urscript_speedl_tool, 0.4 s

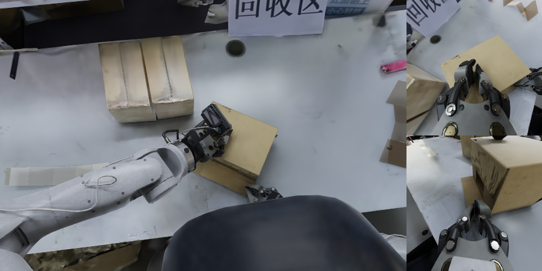R 122 932 66, -75 24 61, 63 0 78, 0. L 62 834 205, 70 49 52, 59 1 -81, 0. Camera 969, 0 97 23, 100 0 0

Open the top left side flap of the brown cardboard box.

speedl(in_tool([0.012, 0.022, -0.055, 0.00, 0.00, 0.00]), a=5) # right
rq_move(255) # right
speedl(in_tool([0.000, 0.000, 0.000, 0.00, 0.00, 0.00]), a=5) # left
rq_move(255) # left
